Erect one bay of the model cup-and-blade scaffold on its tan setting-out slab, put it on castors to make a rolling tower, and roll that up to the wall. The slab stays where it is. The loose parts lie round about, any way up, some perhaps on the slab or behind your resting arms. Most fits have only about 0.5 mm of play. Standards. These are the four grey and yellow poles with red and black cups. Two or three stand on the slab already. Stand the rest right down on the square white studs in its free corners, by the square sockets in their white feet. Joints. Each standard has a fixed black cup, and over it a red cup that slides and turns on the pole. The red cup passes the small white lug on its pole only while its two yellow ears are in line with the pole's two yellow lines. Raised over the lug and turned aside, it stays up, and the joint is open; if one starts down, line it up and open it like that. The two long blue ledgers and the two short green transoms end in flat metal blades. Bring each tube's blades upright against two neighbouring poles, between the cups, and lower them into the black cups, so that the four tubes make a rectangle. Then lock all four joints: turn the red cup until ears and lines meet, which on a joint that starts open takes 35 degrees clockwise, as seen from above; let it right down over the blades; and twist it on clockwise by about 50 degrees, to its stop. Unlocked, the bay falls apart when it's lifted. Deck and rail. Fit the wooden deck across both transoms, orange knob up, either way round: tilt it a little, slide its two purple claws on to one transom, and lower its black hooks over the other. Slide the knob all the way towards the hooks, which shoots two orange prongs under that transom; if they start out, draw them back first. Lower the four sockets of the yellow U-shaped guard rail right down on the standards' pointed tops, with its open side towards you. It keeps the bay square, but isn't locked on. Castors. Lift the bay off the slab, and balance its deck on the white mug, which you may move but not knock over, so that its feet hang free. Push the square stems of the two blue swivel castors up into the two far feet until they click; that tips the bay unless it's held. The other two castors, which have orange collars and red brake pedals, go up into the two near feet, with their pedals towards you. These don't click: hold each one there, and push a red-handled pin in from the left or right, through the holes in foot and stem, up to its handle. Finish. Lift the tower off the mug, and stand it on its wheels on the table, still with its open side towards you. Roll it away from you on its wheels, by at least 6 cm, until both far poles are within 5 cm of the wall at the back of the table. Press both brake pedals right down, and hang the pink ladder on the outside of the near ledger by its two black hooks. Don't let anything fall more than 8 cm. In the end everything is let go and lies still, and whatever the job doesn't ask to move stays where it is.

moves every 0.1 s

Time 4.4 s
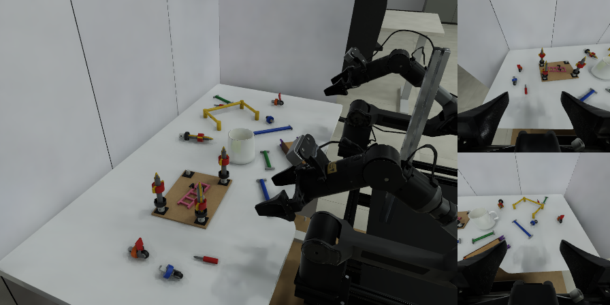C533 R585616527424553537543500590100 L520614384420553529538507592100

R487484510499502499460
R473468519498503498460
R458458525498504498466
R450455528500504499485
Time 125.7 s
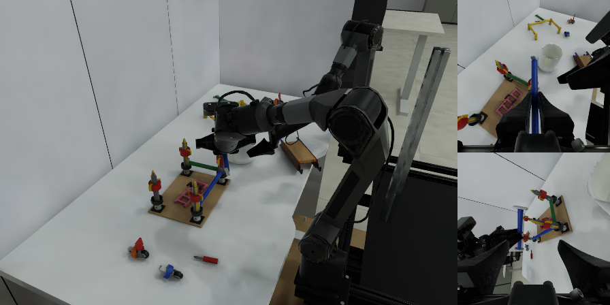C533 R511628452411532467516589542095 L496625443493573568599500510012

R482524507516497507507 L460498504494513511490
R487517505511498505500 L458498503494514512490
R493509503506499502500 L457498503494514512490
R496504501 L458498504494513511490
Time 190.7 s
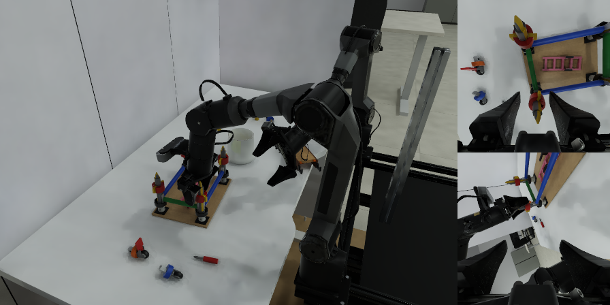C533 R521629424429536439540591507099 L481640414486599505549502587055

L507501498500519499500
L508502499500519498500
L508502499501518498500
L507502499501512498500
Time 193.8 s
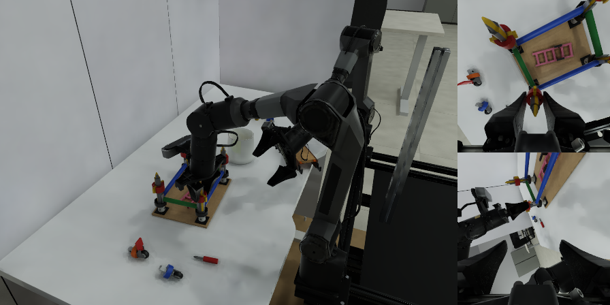C533 R521629424429536439540591507099 L483640414489599510567500574030

L501501500500513500500
L500501500500519500500
L500501500500520500500
L500501500500520500500
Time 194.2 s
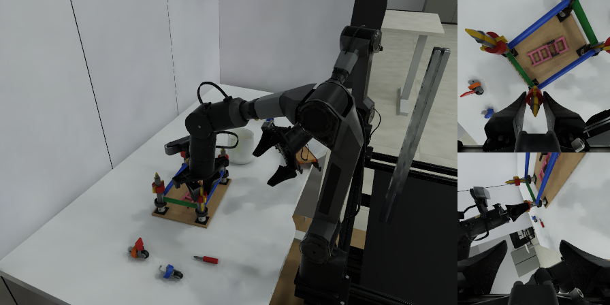C533 R521629424429536439540591507099 L483640414491599511580501559031

L500501500500520500500
L500505500500513500500
L500508500500507500500
L500510500
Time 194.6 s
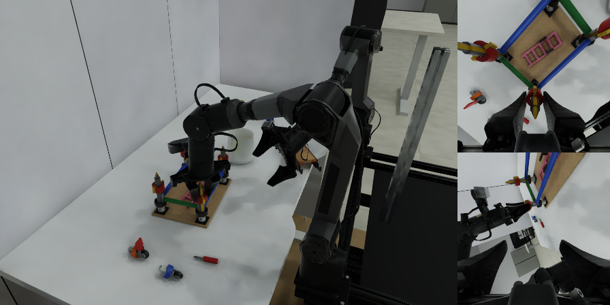C533 R521629424429536439540591507099 L483641414493599512588501547031

L501509499
L501510499
L501511499
L501512499
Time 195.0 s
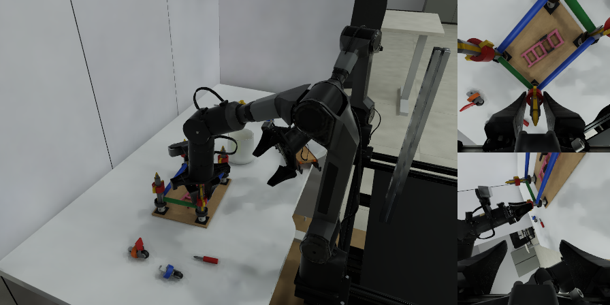C533 R521629424429536439540591507099 L483643414493599512588501547031

L501512499
L501509499
L501506499
L501505499
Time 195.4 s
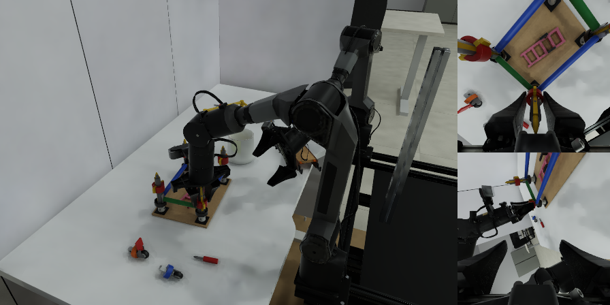C533 R521629424429536439540591507099 L483645414493599511588501547031

L501504499
L501504499
L501504499
L501503499
L501502499
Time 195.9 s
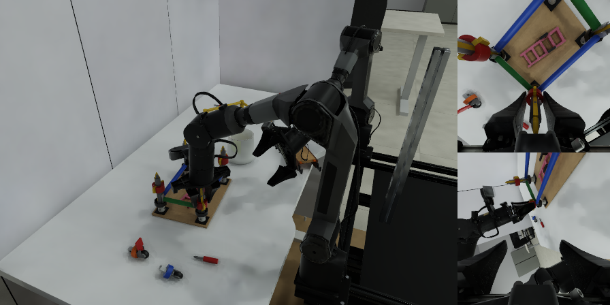C533 R521629424429536439540591507099 L483645414493599512588500547031

L501502499
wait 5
L501501500
L500501501
L500501500500508500500
L500501500500516500500
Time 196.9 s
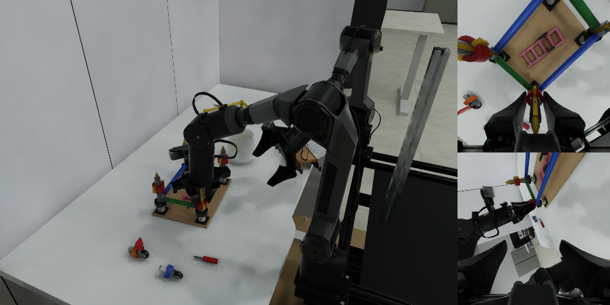C533 R521629424429536439540591507099 L483645414493599512589500546031

L500501500500523500500
L500500501499525500500
L500500501499525500500
L500501501499525500500
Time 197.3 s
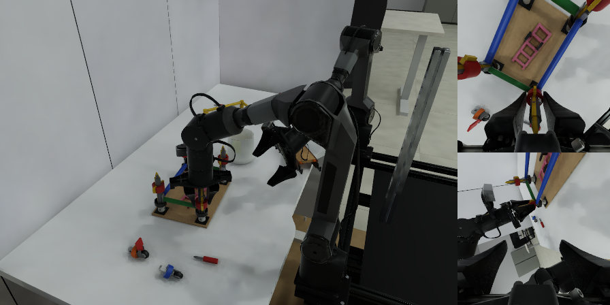C533 R521629424429536439540591507099 L483645414496599514598501518031

L500501501499526500500
L500500501499526499500
L500500501499526499500
L500500501499526499500
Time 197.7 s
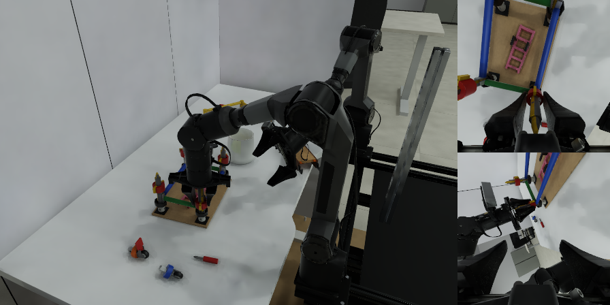C533 R521629424429536439540591507099 L484645414500599515599502490031

L500501501500526499500
L500501501500526499500
L500500501500526500500
L501500501499526500500
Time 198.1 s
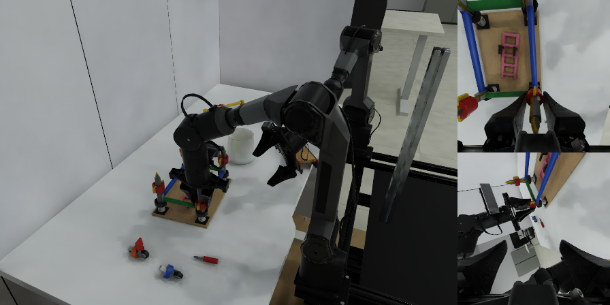C533 R521629424429536439540591507099 L484645413503599515594502465031

L500500501499517499500
L499500501499509499500
L499500501499503499500
hold
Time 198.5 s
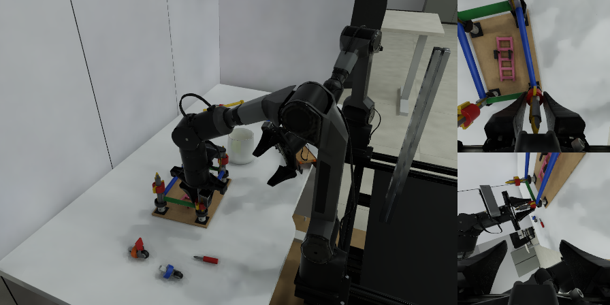C533 R521629424429536439540591507099 L484645413505599514589502454031

hold
L498500501
hold
hold
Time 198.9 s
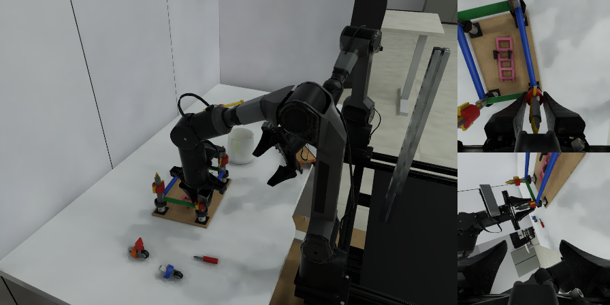C533 R521629424429536439540591507099 L484645413506599514588501453031

hold
hold
hold
hold
L500500500500501500526
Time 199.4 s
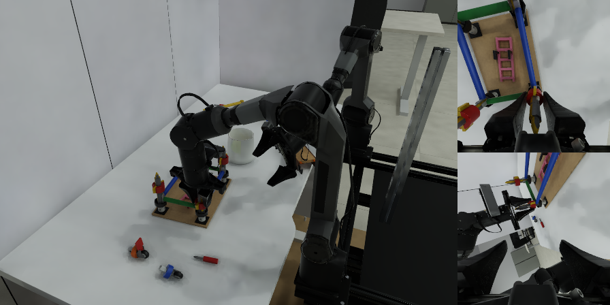C533 R521629424429536439540591507099 L484645413507599513588500452036

L500500500500501500526
L500499500501500501515
L499497500
L499497500
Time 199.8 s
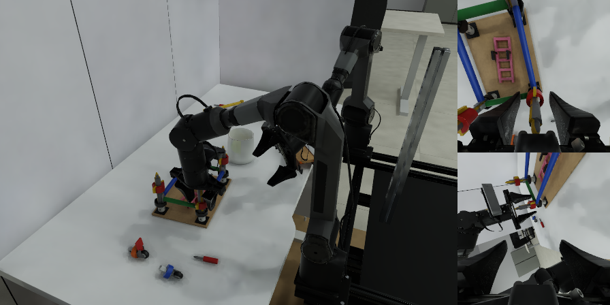C533 R521629424429536439540591507099 L484646413508599513587500451055

L500497500
L500497500
L494491488501498501500
L487485477502497502500
L486484476502498502500
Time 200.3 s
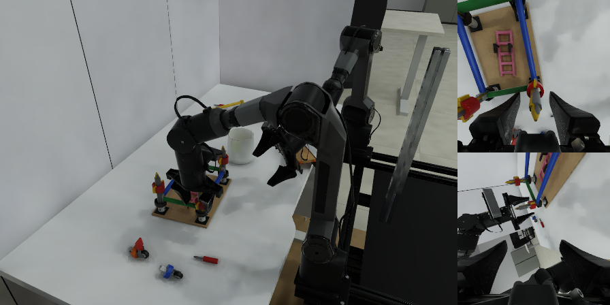C533 R521629424429536439540591507099 L481645409505599514588502453055

L489469487506493505500
L492455498510488508500
L494444505513484510500
L495442507514482511500
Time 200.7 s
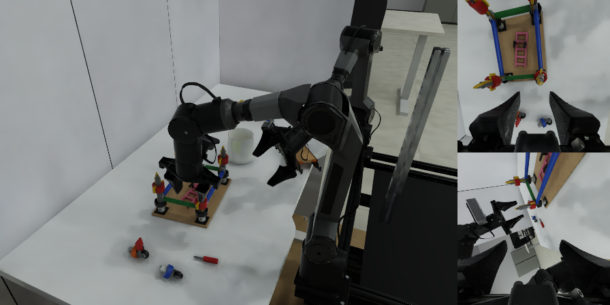C533 R521629424429536439540591507099 L478632407493597523592515464055

L496442508514481511500
L496443508515481511500
L496442508515481511500
L496442509515481511500
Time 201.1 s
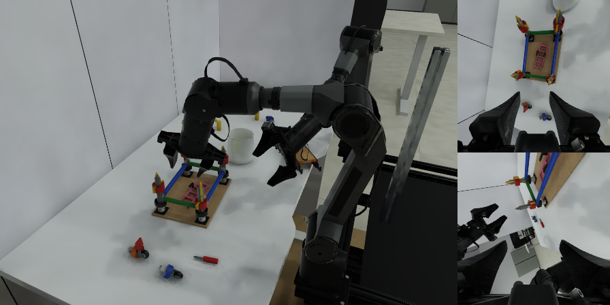C533 R521629424429536439540591507099 L477616409476592532594530484055

L496444508515481510500
L496446508515480509500
L495455509516479507500
L494462510516479506500
